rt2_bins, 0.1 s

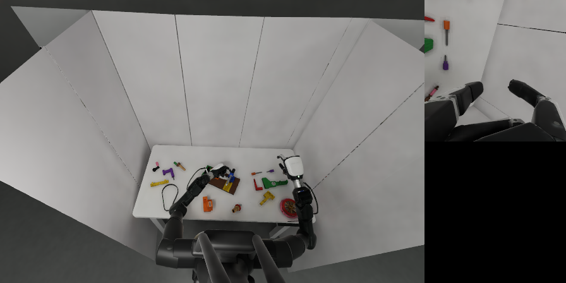R 462 -342 347, 73 17 -67, 61 28 74, 29, tips -8 125 177, -6 176 177, -9 119 108, -35 125 113, -59 129 105. L 508 -89 73, -33 -80 -50, 90 -42 8, 18, tips 7 130 179, 7 172 178, 12 121 112, 39 124 115, 64 129 106. Camera -107 55 1200, 64 -1 -77, 1 -100 1

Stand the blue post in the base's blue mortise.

0 128 128 128 128 128 128 172 128 128 128 128 128 128 128 128 128 128 128 128 128 128 128 128 128 126 129 129 128 172 128 125 129 128 131 129 128 128 128 128 128 128 128 128 128
